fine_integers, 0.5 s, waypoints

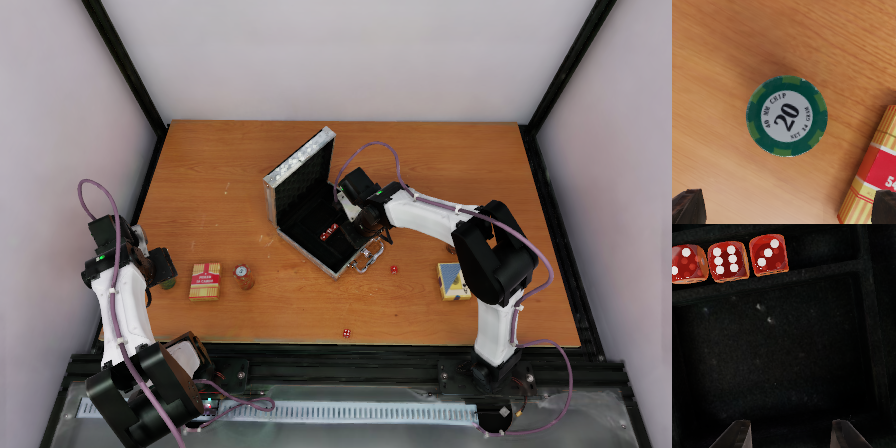R 328 -33 63, 25 21 -94, 64 -77 0, 26. L 194 419 117, 36 19 -91, 48 -88 1, 58. Camera -175 4 934, 52 1 -85, 1 -100 -1
32838,-3321,6287,-28124,-10070,-4762,2608,19385,41918,11749,-28847,-7428,-6247,5836

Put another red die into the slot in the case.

23743,-13135,6597,-30588,-1701,-6561,2674,19386,41911,11747,-28854,-7425,-6241,5872
